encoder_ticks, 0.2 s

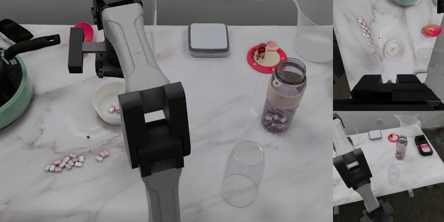R joints -2 106 108 -80 0 -77, 373 -58 195, 20 -1 -98, 94 -27 20, 7. Camera -285 103 941, 59 -19 -79, -31 -95 0
2023,3250,3273,1137,2050,1176,7

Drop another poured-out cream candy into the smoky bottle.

1892,3263,3393,1121,2046,1376,0
